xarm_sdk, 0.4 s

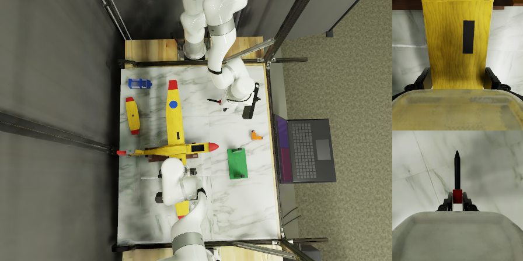R -135 -217 70, 19 -6 -98, -28 -96 0, 16. L 90 138 129, -1 9 -100, -100 -6 1, 76. Camera 16 134 1284, -1 -17 -98, -100 3 0
right.set_servo_cartesian([-135.0, -217.1, 69.7, 180.0, -11.2, -16.5])
right.set_gripper_position(150)
left.set_servo_cartesian([90.5, 137.5, 129.4, 179.6, 5.3, -86.8])
left.set_gripper_position(725)

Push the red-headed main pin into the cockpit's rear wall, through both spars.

right.set_servo_cartesian([-101.1, -82.3, 123.0, 181.8, -11.7, -6.0])
right.set_gripper_position(0)
left.set_servo_cartesian([90.5, 137.6, 129.4, 179.6, 5.4, -86.7])
left.set_gripper_position(333)
